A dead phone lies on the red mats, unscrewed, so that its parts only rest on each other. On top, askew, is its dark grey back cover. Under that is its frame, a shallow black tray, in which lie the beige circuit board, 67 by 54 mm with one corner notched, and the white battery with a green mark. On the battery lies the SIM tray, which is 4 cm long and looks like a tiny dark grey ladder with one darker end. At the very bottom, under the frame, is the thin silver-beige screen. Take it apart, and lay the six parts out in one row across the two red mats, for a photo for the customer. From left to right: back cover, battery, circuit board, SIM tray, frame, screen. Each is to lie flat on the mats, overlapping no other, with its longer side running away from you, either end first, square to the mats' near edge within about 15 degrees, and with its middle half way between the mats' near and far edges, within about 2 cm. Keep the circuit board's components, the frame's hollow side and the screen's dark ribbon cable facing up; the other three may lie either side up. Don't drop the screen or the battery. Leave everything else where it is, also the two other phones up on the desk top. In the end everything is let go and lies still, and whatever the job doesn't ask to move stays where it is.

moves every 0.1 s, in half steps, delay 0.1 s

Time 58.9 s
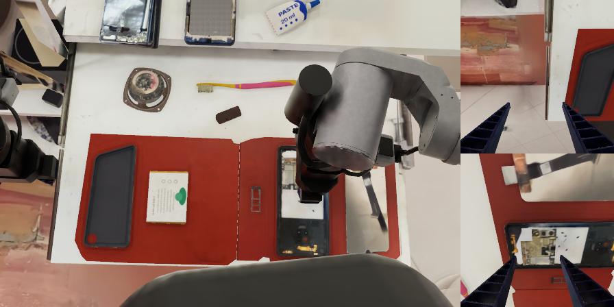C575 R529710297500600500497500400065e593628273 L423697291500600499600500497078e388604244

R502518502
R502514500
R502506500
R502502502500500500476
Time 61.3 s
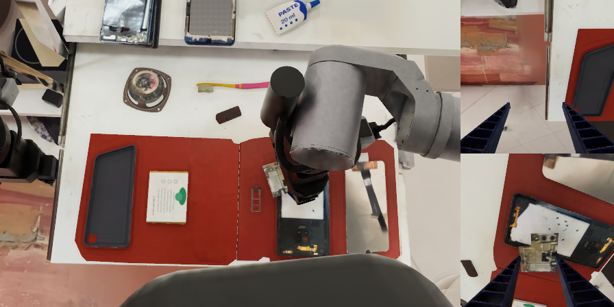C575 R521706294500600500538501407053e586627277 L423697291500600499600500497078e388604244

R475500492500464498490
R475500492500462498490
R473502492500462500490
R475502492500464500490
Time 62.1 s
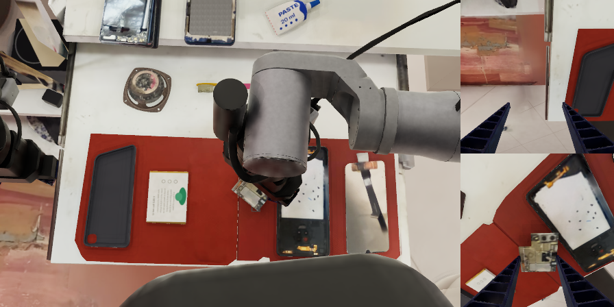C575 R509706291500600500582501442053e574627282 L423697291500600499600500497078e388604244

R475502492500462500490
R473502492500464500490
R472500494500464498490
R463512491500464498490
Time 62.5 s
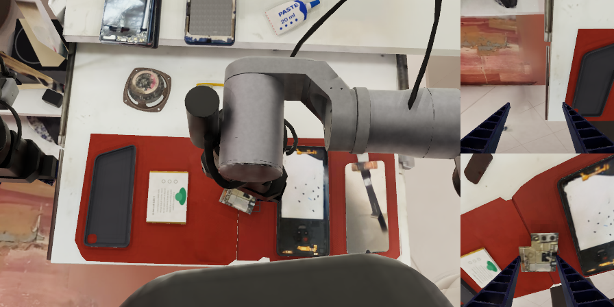C575 R503706288500600500595500468053e567627284 L423697291500600499600500497078e388604244

R453524486500462500490
R467530489500462500490
R482528497502464498490
R494522502502482498490
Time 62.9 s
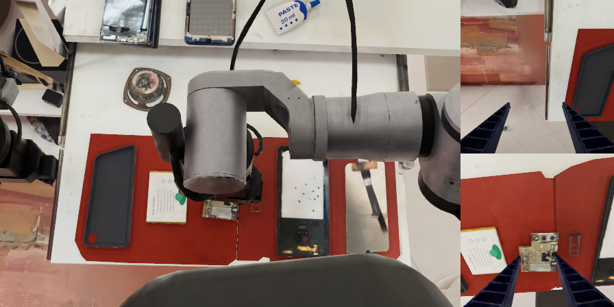C575 R496711286500600500600500496053e560628284 L423697291500600499600500497078e388604244

R498514502
R502508504500500500514
R502504502500500500513
R502502502500500500509
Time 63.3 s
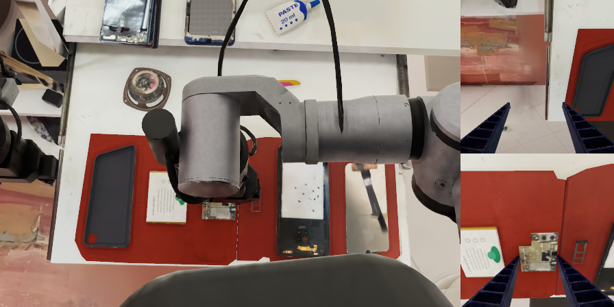C575 R496713286500600500600500498064e558628284 L423697291500600499600500497078e388604244

hold
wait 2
R502488502
R502476502
R498460502502500500526
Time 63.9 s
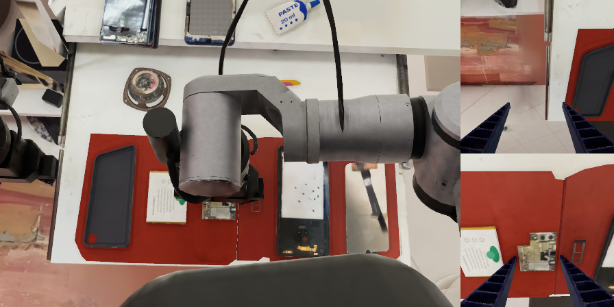C575 R496711286500600500600500498064e558627284 L423697291500600499600500497078e388604244

R498450500500500500526
R498438502500500500514
R498430504
R496426502
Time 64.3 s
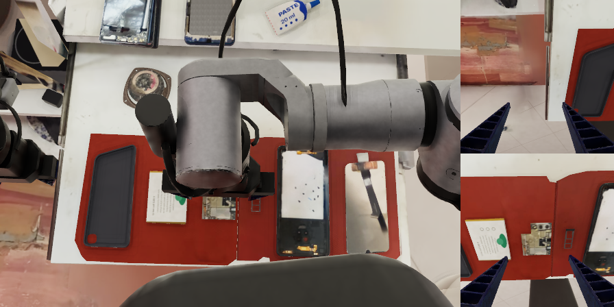C575 R496699286500600500600500498090e559622286 L423697291500600499600500497078e388604244

R498426502
R498456502
R498486502e502480504
Re502486502
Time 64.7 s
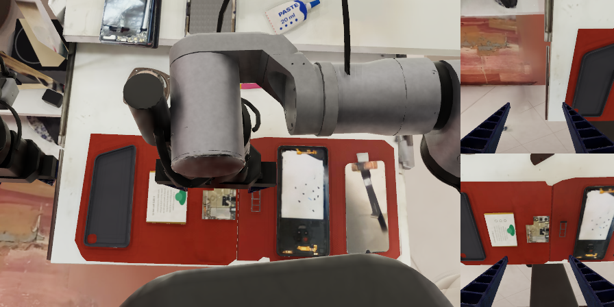C575 R496690286500600500600500498090e559617288 L423697291500600499600500497078e388604244

hold
hold
hold
hold
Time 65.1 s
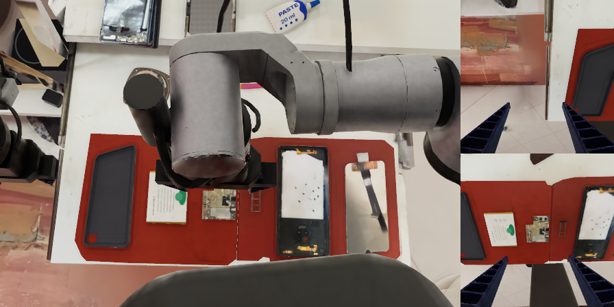C575 R496689286500600500600500498090e559616288 L423697291500600499600500497078e388604244

hold
hold
hold
hold
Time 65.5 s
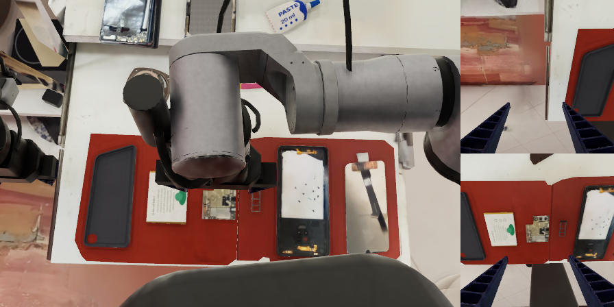C575 R496689286500600500600500498090e559616288 L423697291500600499600500497078e388604244

hold
hold
hold
hold
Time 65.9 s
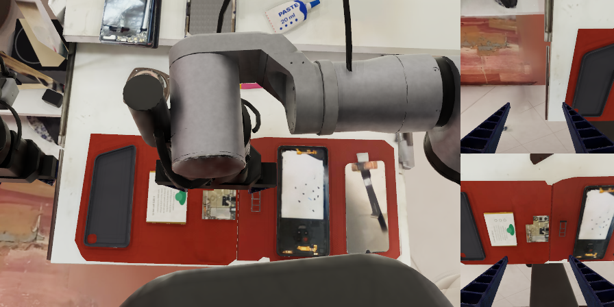C575 R496689286500600500600500498090e559616288 L423697291500600499600500497078e388604244

hold
hold
hold
hold
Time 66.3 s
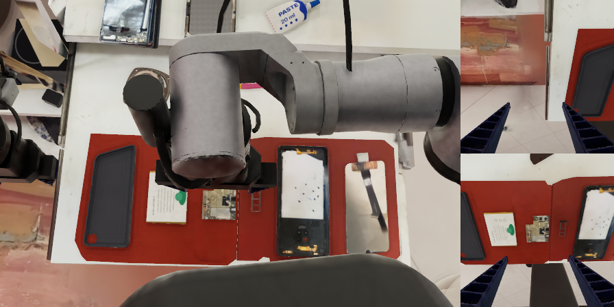C575 R496689286500600500600500498090e559616288 L423697291500600499600500497078e388604244

done
